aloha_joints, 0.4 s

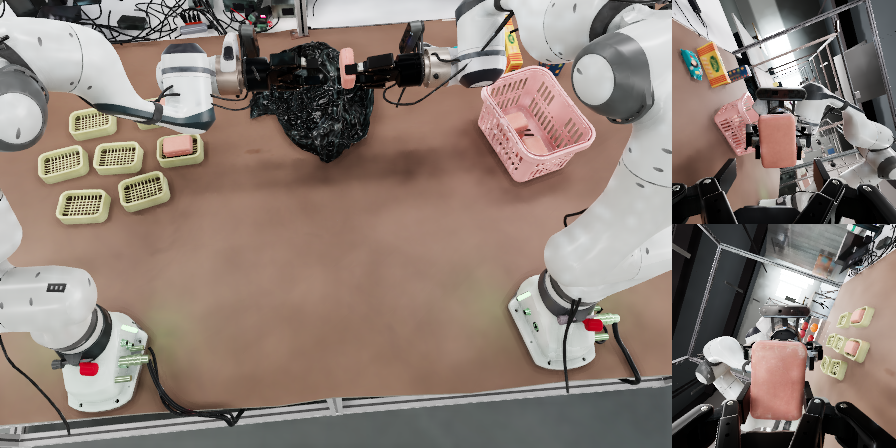R joints 5 18 13 -125 103 101 -76, 495 -93 304, -3 100 3, 37 4 -93, 55. L joints -3 28 -34 -111 -103 123 72, 506 -24 308, -2 -100 -3, -35 -2 94, 84. Camera -288 -18 1116, 45 -2 -90, -8 -100 -2
[-0.056, 0.497, -0.586, -1.935, -1.791, 2.145, 1.250, 0.92, 0.096, 0.320, 0.222, -2.174, 1.793, 1.767, -1.327, 0.61]

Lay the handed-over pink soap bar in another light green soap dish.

[-0.106, 0.576, -0.588, -1.838, -1.847, 2.206, 1.275, 0.92, 0.129, 0.349, 0.238, -2.138, 1.809, 1.823, -1.298, 0.16]
